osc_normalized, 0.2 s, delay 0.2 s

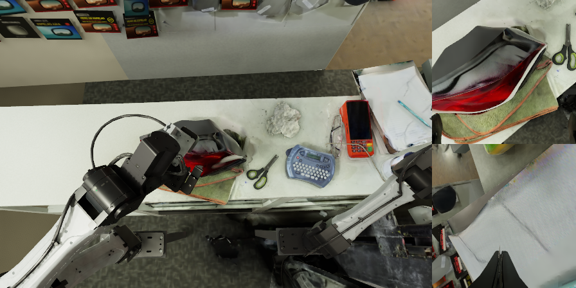R 434 -747 76, 58 -27 -77, -72 28 -64, 2. L 209 92 274, 47 -34 -82, -58 -81 0, 98. Camera 45 4 890, 31 1 -95, -2 -100 -1

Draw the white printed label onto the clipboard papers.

[0.001, -0.002, 0.000, -0.002, 0.008, -0.001, 1.00, -0.001, -0.004, -0.002, -0.001, -0.003, -0.004, -1.00]
